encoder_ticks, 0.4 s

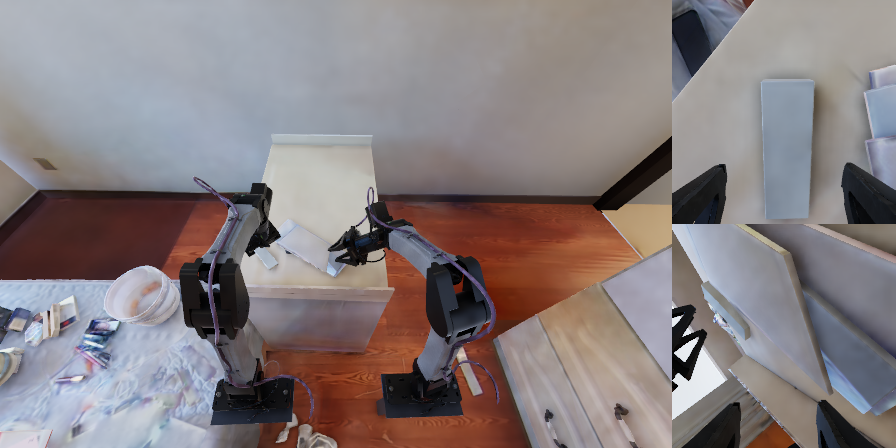R joints 15 104 75 -37 -51 52, 351 3 361, 4 82 -57, -40 -51 -76, 39. L joints -2 106 94 -68 -10 -42, 388 244 355, 17 17 -97, 65 -76 -2, 60. Camera -78 30 1046, 63 -4 -78, -3 -100 2
2223,3226,2899,1630,1462,2644,39,2021,3258,3116,1277,1933,1567,60

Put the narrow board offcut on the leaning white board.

2203,3070,2906,1537,1521,2768,40,2019,3257,3119,1276,1935,1572,59
